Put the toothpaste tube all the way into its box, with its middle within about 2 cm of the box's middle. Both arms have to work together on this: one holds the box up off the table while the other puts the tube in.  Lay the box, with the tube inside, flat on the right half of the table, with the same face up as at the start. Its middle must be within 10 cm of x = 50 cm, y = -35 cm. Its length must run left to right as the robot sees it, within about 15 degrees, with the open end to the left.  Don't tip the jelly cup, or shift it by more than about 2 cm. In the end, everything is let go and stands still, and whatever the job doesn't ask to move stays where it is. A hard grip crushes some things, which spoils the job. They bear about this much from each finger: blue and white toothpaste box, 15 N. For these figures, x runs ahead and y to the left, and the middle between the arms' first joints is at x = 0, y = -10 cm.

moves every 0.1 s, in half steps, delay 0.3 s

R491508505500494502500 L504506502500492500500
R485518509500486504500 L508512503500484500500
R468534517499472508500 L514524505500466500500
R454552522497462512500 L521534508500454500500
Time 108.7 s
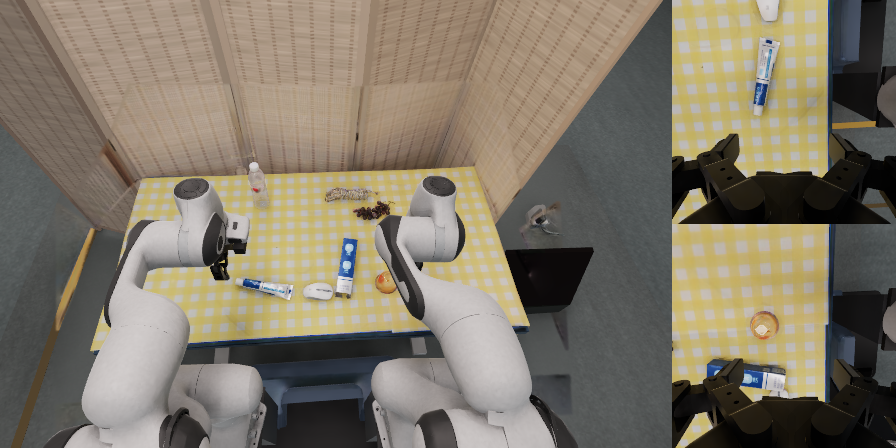C557 R555736376498600499501499400085e558650258 L431735371500600500502500400085e434650253

R443566527495456516500 L525544510500446500500
R441574529493454515500 L525552510500442500500
R441574531492454517500 L525554508500440498500
R441574531492454517500 L523554508500440498500
R441570531490452517500 L523552508500440500500
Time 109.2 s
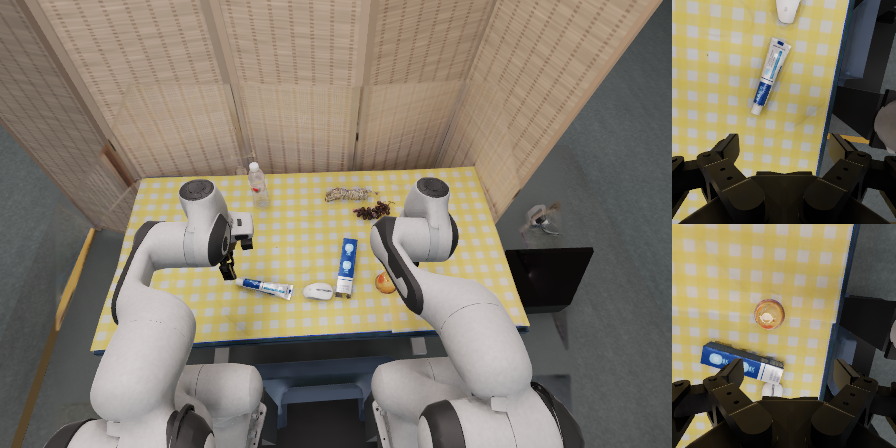C557 R550741379495600500519501402085e560648263 L433738373501600500524500403085e436650255

R443568533491452515500 L523550508500440500500
R442566537489452515500 L523550508502440500500
R442566541489452513500 L523550508502440500500
R444568543489452513500 L521552508502440500500
R444570543489452513500 L522552506502440500500
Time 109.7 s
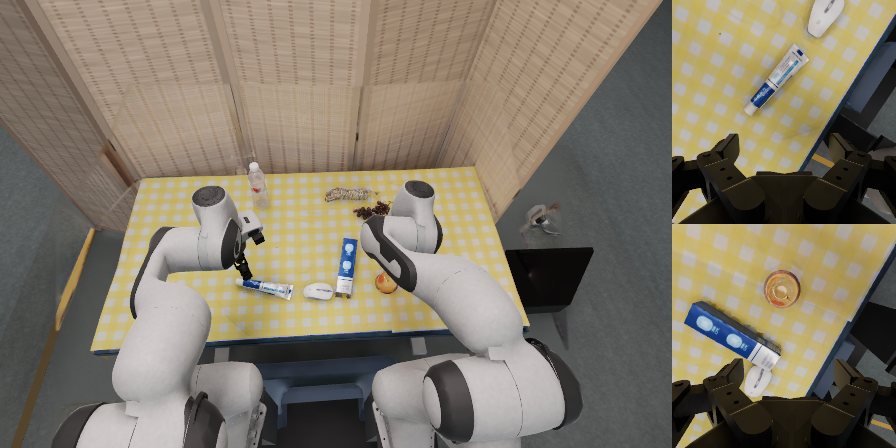C557 R540753383487599494547500412085e562644277 L438746374501600500557499418085e439648259

R446572541487454513500 L522552506500440500500
R448574541487454511500 L522552506500440500500
R450576542485454511500 L521550508502440500500
R450578540485452511500 L521552508502440500500
R452580538485452511500 L521552508502440500500
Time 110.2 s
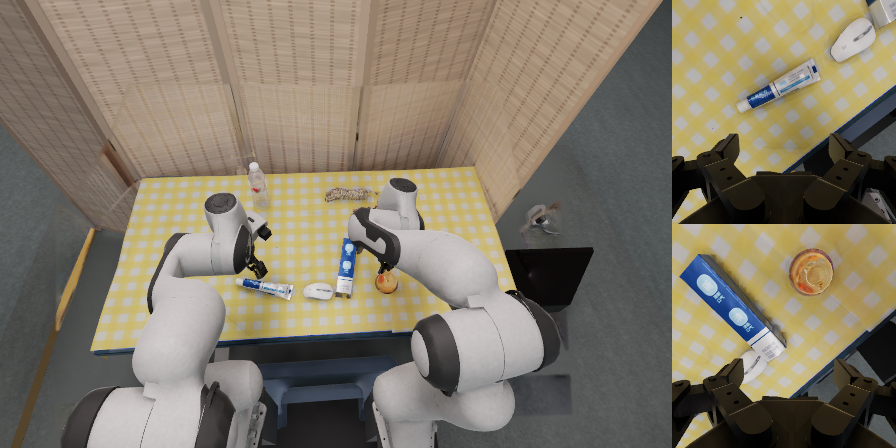C557 R531763387484597484571500429085e559643295 L442753376501600501583500444085e442647264

R453582536483452509500 L522552506500440500500
R455584534483452509500 L520552506500438500500
R453584530481452508500 L520552506502438500500
R456586524479452506500 L520552506502440500500
R460586522479452506500 L520552506502440500500
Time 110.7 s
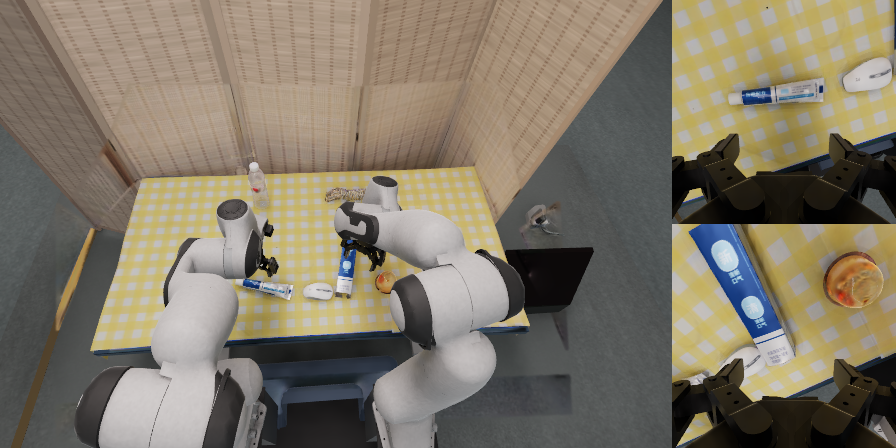C557 R523776392486595474588500453085e552646314 L446760378500600502597500477085e445646269

R468576519482460504500 L520554506502440498500
R476566516484466503500 L518554506502440498500
R487544513486476501500 L518554504500440500500
R493524509490484501500 L518554504500440500500
R497510506492490499500 L518554504500440500500
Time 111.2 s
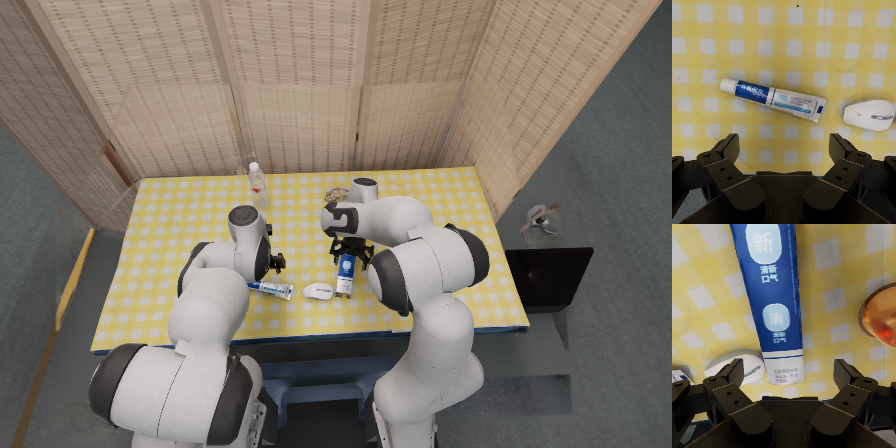C557 R517789395491593463598501478085e545653330 L450768380499600503599500514085e447645276

R500504502494492499500 L518554506502440500500
R502502500494492499500 L518552506502440500500
R502504498494494497500 L518552506500440500500
R502506500494496497500 L516554503500440500500
R502508502 L516554505500442500500
